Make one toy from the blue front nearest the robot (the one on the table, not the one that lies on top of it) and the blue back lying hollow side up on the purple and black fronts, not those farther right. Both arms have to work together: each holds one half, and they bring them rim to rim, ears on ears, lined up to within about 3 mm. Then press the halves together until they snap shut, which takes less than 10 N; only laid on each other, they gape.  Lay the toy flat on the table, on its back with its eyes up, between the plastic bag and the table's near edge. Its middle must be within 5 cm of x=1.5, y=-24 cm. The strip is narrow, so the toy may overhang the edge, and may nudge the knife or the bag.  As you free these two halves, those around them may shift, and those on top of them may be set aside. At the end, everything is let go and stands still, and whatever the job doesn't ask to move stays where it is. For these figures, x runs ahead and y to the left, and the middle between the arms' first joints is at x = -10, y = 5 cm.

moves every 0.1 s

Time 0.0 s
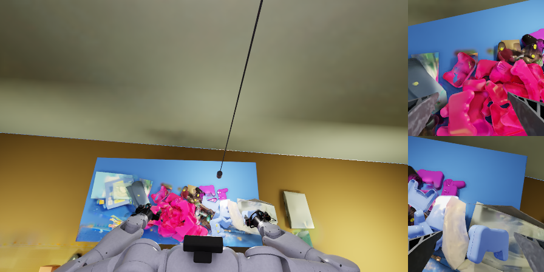C561 R577827295485583554597503523082e621711227 L430828301515584553595502470082e390719221

L508502498498499500500
L517503496496498499500
L538506494491496497500
L551508491488494496500
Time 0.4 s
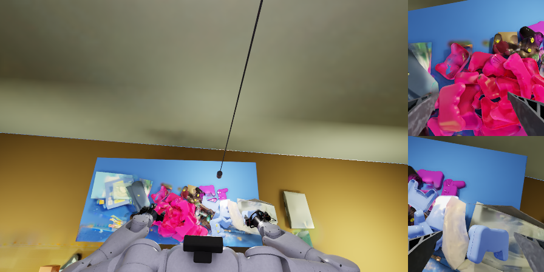C561 R577827295485583554597503523082e621711227 L435830298513588546596500473082e392723220

L567507492487493494500
L570509491485493494500
L574509492485493494500
L573509492486493494500
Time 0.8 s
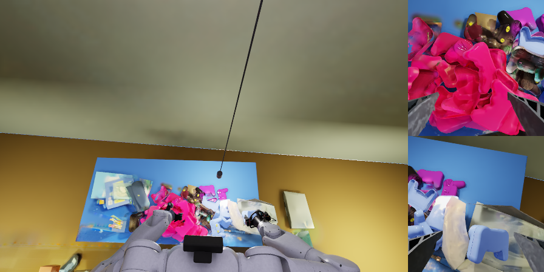C561 R577827295485583554597503523082e621711227 L464835293514596525598489486082e410745220

L573511491485493494500
L572512490484492495500e552536520
L571515489485492495500e547527526
L566520488486494496500
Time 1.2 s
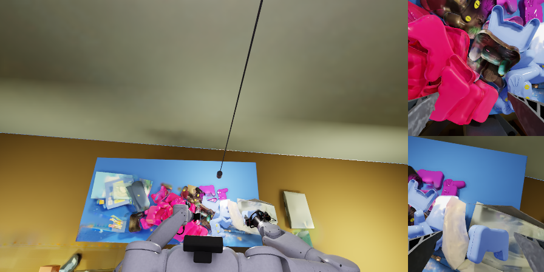C561 R577827295485583554597503523082e621711227 L491842287518598505598482501082e430759226

L563527485485494495500
L561532483485494495500e543512527
L553533484487495497500e537507530
L547532486489496498500
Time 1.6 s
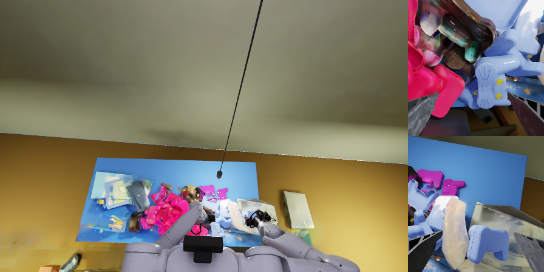C561 R577827295485583554597503523082e621711227 L514854281524596488596477513082e447764235

L535523489492497498500
L524515492494498499500
L510507498497499500500
L504502500
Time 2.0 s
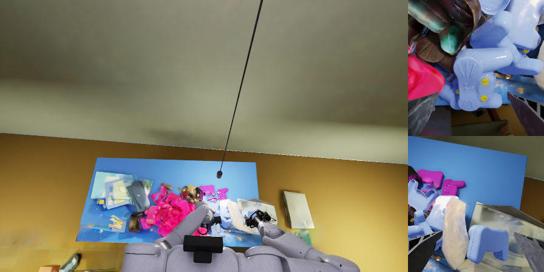C561 R577827295485583554597503523082e621711227 L522860278526595481596477518082e455765240

hold
hold
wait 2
L503505499499501495500
L504510498497502490500
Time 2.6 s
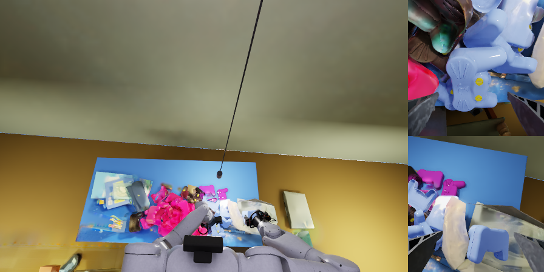C561 R577827295485583554597503523082e621711227 L524860278532593480594471517082e456764241

L501521496497502493500
L503528495498502497500
L507525494
L506520495
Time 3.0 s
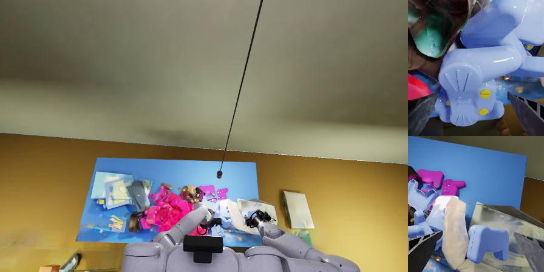C561 R577827295485583554597503523082e621711227 L526870276537590477593466516082e458764247

L503511498500500500460
L500504499500500501460
L499501501500500501460
L500500500500500500460e497500503
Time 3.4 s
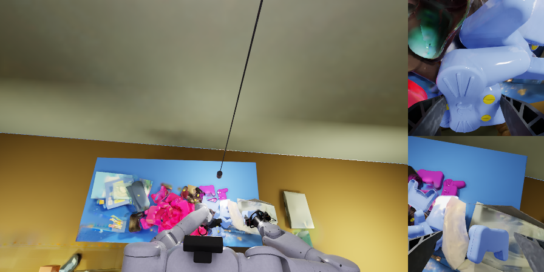C561 R577827295485583554597503523082e621711227 L527872275537590477593467517057e460763249

L499500500500500500460
L497501501501501501460
hold
hold
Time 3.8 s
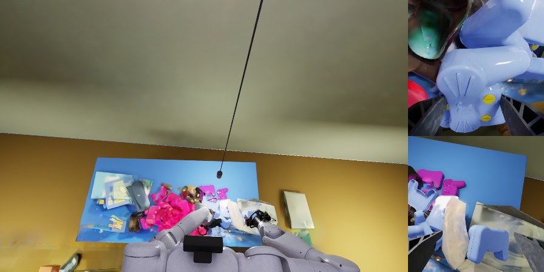C561 R577827295485583554597503523082e621711227 L526872276536590477593467516057e459763249

hold
hold
hold
hold
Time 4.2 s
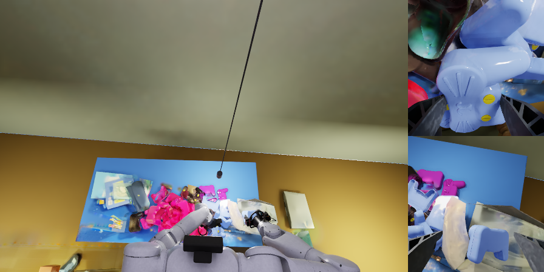C561 R577827295485583554597503523082e621711227 L526872276536591477593467516057e459763250

L500491500
L500482500
L502465499
L502453499
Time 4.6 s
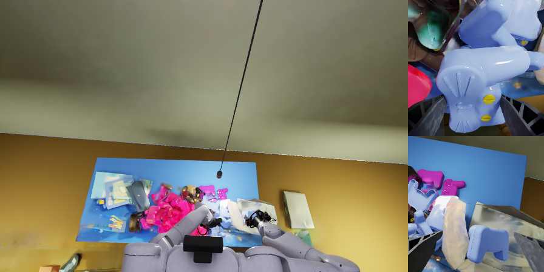C561 R577827295485583554597503523082e621711227 L526862276534591477594469515057e454764245

L493448501501503499490
L481449502501508500490e469499492
L455469505502517502490e457494511
L435487507504526505490
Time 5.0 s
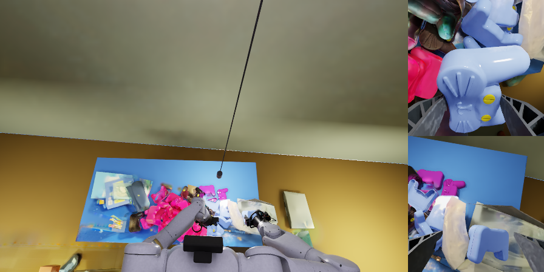C561 R577827295485583554597503523082e621711227 L514846276529592472595470498057e441762244

L423496509504528507490
L427494508504529506490e439468551
L424496509504529507490e437452566
L417497510505530509490
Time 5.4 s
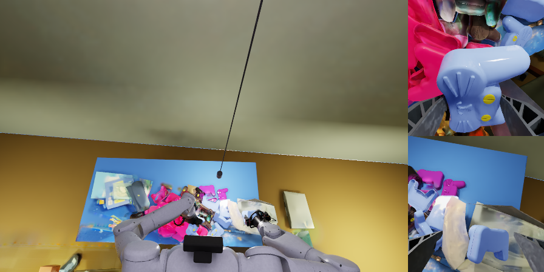C561 R577827295485583554597503523082e621711227 L486844277510594469588477459057e420750261

L418499506505531509490
L421500500504532508490e474447542
R493504503498502500460 L422503494503532508490e480456527
R485508506496505500460 L423505491503532508490
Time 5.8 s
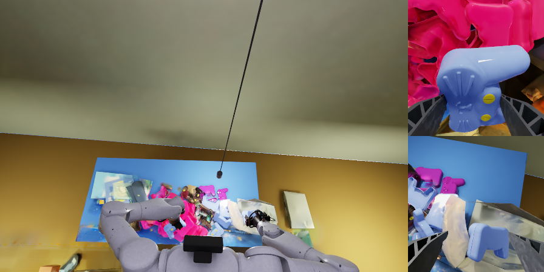C561 R576828295487584552598502521060e620715227 L455845277487596476562489422057e409731275

R467514515494511500460 L427508482502531508490
R453519520492514500473 L429510477502530508490
R437523526490517502486 L431511475502531507490
R434526528489519502495 L431511475502531507490e495486504
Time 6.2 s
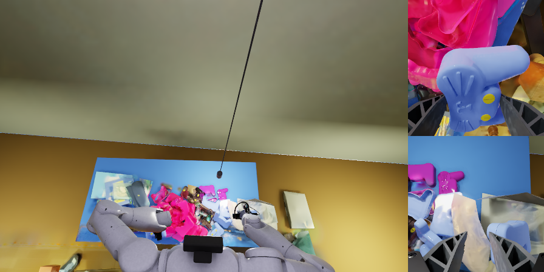C561 R564836299499591542600500503025e611733226 L430849271471595489527497404057e404725275

R431529530490518503500 L441523478501526507490e506502506
R433533527490517502500 L450535483501521506490
R442537523490515501500 L473546491501512503490
R447538520491513502500 L488551493499505502490
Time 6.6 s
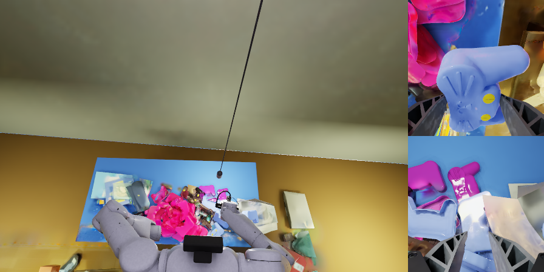C561 R542850309507596527598499479024e584757236 L410862264463593501499501400057e408730276

R463529514494509501500 L500542498
R473519510496506501500 L501529500
R487509505498503500500 L500514499
R494502502 L501505500
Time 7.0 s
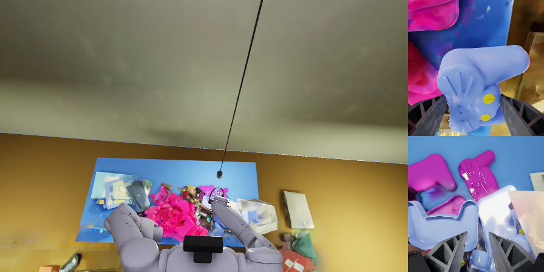C561 R531859313509598520595498469024e570761244 L410874264463593501497500400057e416739274

L502501499
L502501500
hold
hold
hold
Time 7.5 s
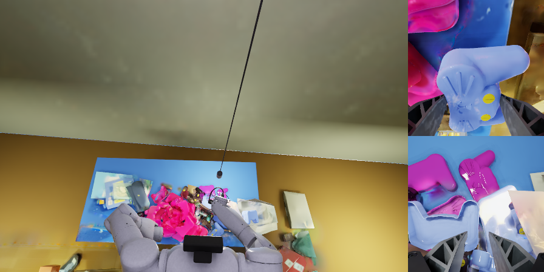C561 R531859313509598520595498469024e569762244 L411875264463593501497500400057e416740274

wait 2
R501507502 L500505500
R502514504 L500510500
R502520505 L500513499
R502523506 L500514499
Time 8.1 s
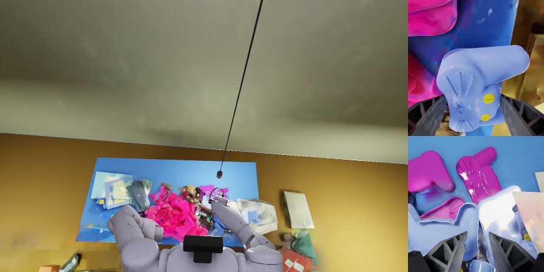C561 R532864314509598520595498469024e568762246 L410878264463593501497500400057e418742273

R502521506 L500511499
R502518506500500499500 L500508500
R500509504501500499477 L500504500500499500517
R499503501500500500477 L500502500500499500517
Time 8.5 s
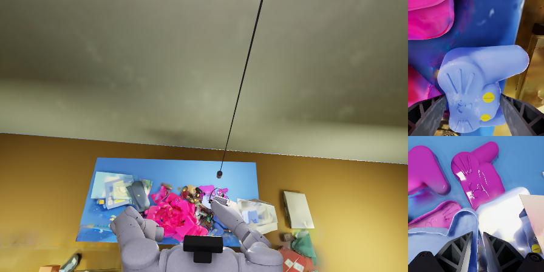C561 R533871315510597520595497469012e563761250 L410881264463593501497500400058e421745272

R499500501500500500489 L501501500500500500515
hold
hold
hold
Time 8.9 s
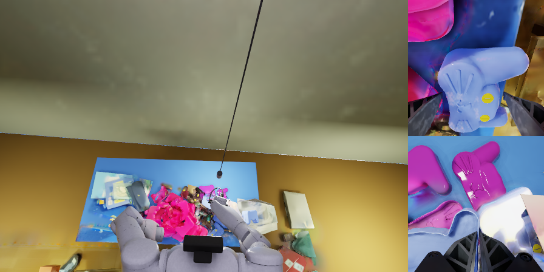C561 R532871316510597520595497469002e563761251 L411882264463593501498500400073e421744272

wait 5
R501494505 L503492500
R502487510 L506484500
R503479516 L511466502499498498500
R505475519501500501500 L514452504498496497500
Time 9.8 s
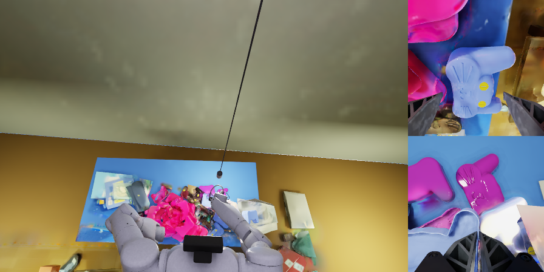C561 R533865319510598520595497470002e566761250 L414872264463593499499499400073e415737275

R503461515507493506500 L515440508495493493500
R503450509511487509500 L515434510493490491500
R501451499515481512500 L519435519491485487509
R496454496518478515500 L527438521488481483509
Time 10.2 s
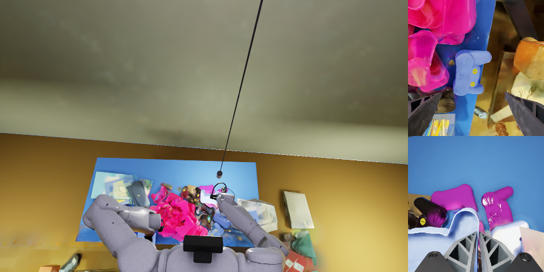C561 R530848324492594535598513487002e580758245 L421850265477596484512486402076e403718279

R492461490519475515500 L532450528487478481505
R490466489519474515500 L536461528485476479500
R487470488519474516500 L536468531485475479500
R487470490520474516500 L534470531485475480500
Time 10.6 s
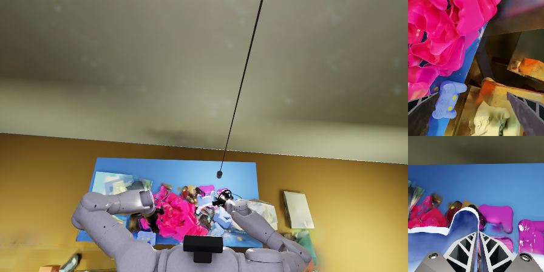C561 R521830321449570550586537535002e599747239 L438831275520588457537453420081e399706278

R486471490520474515500 L535471528484475479500
R487472491519475515500 L536472527484476479500
R485471493519475516500 L538475524483476479500
R485470494520475516500 L541477521483476479500e508526499
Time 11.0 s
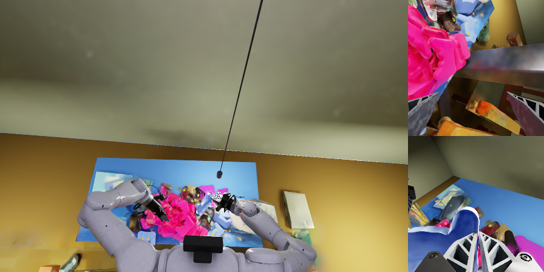C561 R513817317417539541555538574002e602744242 L454818285562563453540423450081e401711280

R483469496520475517500 L543480517483476480500e508530496
R480469496520475517500 L546480515482476479500
R481472498519477516500 L548482513482476478500
R481473498517479515500 L548484513482476479500
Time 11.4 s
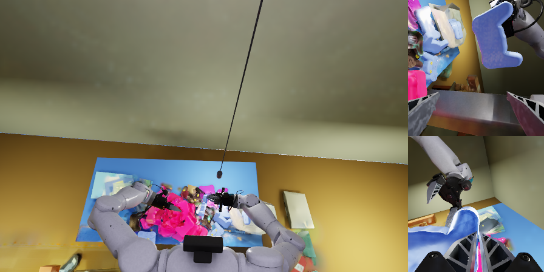C561 R507804313401509514516523596002e594748250 L474809293591528470524404485081e405723278

R485480500512486511500 L544486509483479480500
R489486502508491507500 L541486508485481482500
R495494501504496503500 L530491505489486487500e506522486
R498497503 L521493502493491491500e503516487
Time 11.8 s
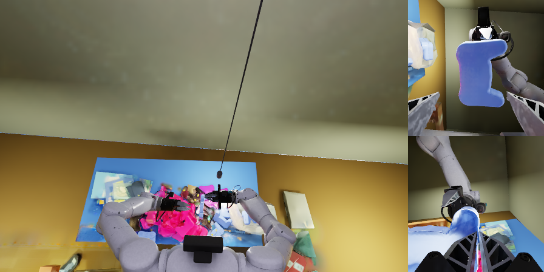C561 R503800313400499503503514599002e588750257 L488804297599503490504400506081e409732274

L510497502497495496500
L504498500
hold
hold
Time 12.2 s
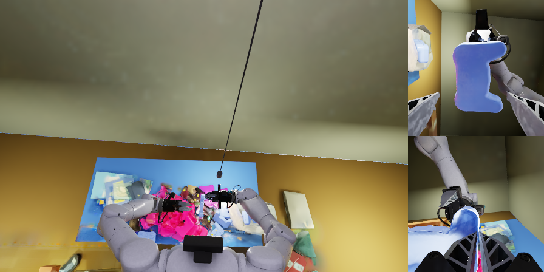C561 R503800313400499503503514599002e588750257 L490804297600501493501400508081e409734273

hold
hold
L507499500
L515500499
L525499498500501499500
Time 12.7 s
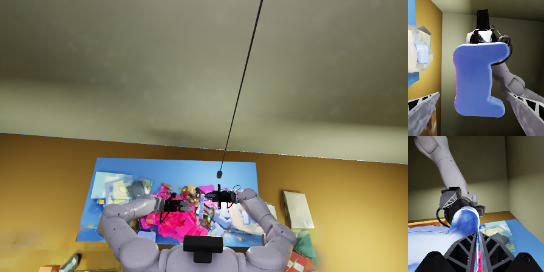C561 R503799313400499503503514599002e588750257 L493804297600501493502400508081e410734273

L530499497
L528498496
L523499496500501499500
L513499498500501499460
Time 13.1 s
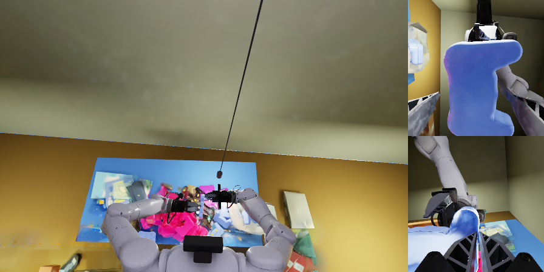C561 R503799314400499503503514599002e588750257 L503804296600500492501400508074e412736274

L505499499500501499460
L501500500500500500460
L501500500500500500460e499503496
L501500500500500500460
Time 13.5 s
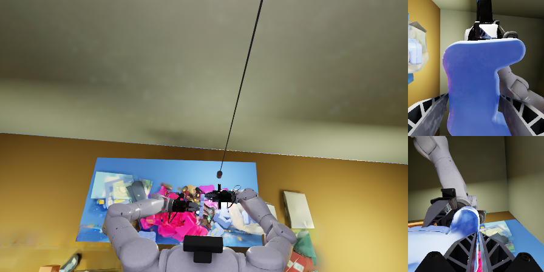C561 R503799314400499503503513599002e588750257 L504804296600500492501400508057e413737274

L500499500500500500460
hold
hold
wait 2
R500501499500499500522
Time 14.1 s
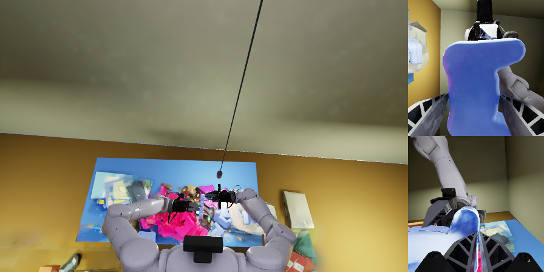C561 R503799314400499503503514599004e588750257 L503803296600500492501400508057e412737274

R500501499500499500522
R499500500500500500515
hold
hold
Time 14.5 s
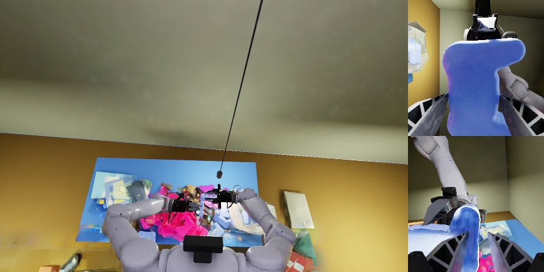C561 R503799314400499503503513599021e588750257 L504803296600500492501400508057e412737273

hold
hold
R508500500
R516500499
R530507496496505498500
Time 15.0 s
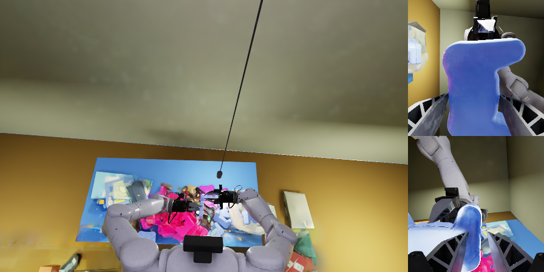C561 R505799313400499502502514599021e589750256 L504803296600500492501400508057e412737273

R539512493492509496500
R531524483483516491500
R518530478477522488500
R511532467475522488540
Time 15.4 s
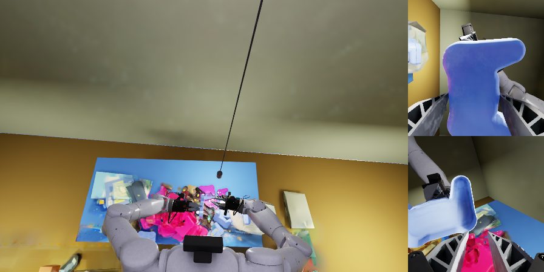C561 R516809309405516528532535588028e601745243 L504803296600500492501400508057e412737273

R510532466474522489540
R510532467474523489538
R509532466475522489520
R508531467475522489508
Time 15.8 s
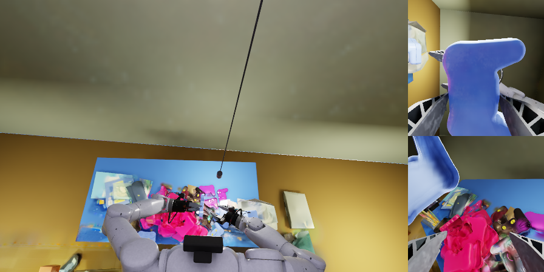C561 R521823298424544547565554554072e608739230 L504803296600500492501400508057e412737273

R507531468475523489500
R506529469475523489500
R506529470475523489500
R504528473476523490500
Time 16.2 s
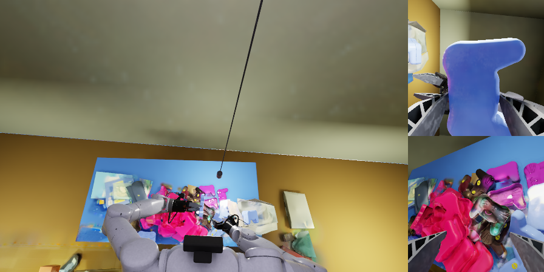C561 R526837286452574547586551508072e606739223 L504803296600500492501400508057e412737273

R503528473476523490500
R500530475477523490500
R497532477477523490500
R493536479477522491500
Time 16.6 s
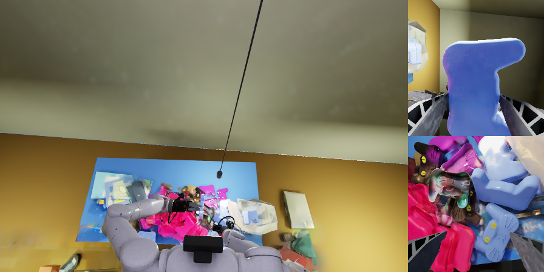C561 R528850275480593529588531463072e596748220 L504803296600500492501400508057e412737273

R491538481478522491500
R489538485480521491500
R487537487482520492500
R489528493487514495500
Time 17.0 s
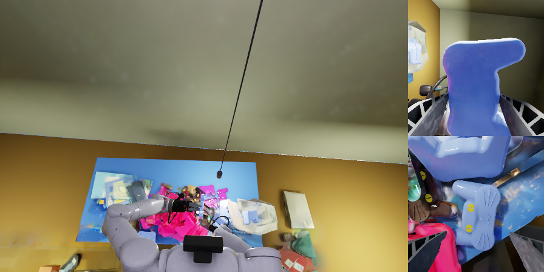C561 R527864268497600507577507437072e580758221 L504803296600500492501400508057e412737273

R491518496492509497500
R497508500496505498500
R498502501
R500500502
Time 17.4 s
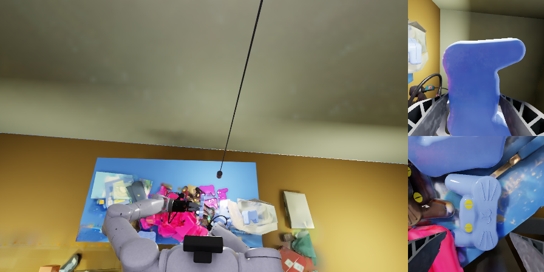C561 R524869267500600500572500431072e573761223 L504803296600500492501400508057e412737273

hold
hold
R500506501
R500512501
R500517500
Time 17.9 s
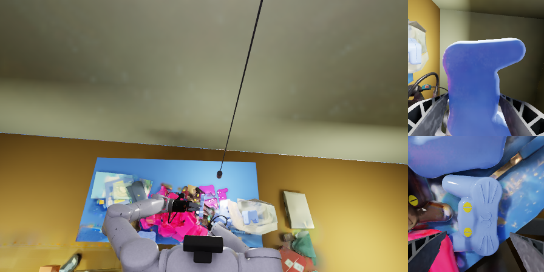C561 R525872267500600500572500430072e572761224 L504803296600500492501400508057e412737273

R500520500
R500521500
R499521500
R499518500
